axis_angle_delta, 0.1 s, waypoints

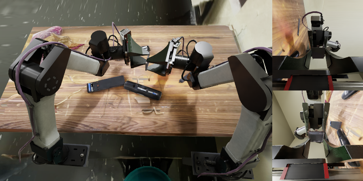R 353 -29 153, 21 98 0, 0 0 -100, 51. L 385 -11 153, 14 -99 -1, 1 0 100, 52. Camera 12 -14 628, 42 6 -91, 6 -100 -4

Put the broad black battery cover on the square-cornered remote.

right position: 0.0 0.0 0.0; rotation: -0.47 0.41 -0.78 0.7; gripper: 8.0
left position: -0.1 0.1 0.1; rotation: -0.30 0.13 -0.94 0.2; gripper: 3.3
